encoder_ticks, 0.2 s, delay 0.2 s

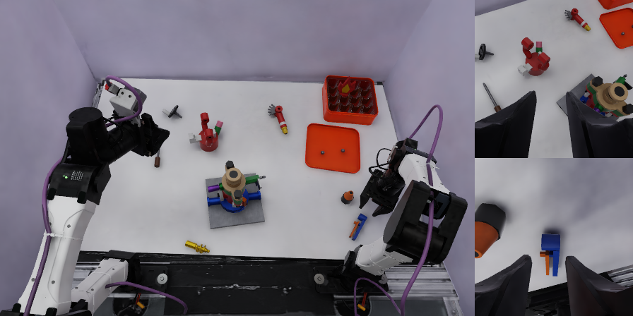R joints -26 88 53 -53 -1 10, 200 -389 54, 3 0 -100, -58 -82 -2, 34. L joints -6 55 66 -30 27 0, 284 196 340, 79 -54 -30, -52 -84 14, 30. Camera -166 15 965, 51 0 -86, 0 -100 0
1756,3050,2645,1443,2041,2166,34,1975,2669,2794,1702,2350,2043,30

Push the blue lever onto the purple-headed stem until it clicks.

1759,3053,2608,1495,2047,2174,34,1974,2671,2796,1695,2346,2046,29
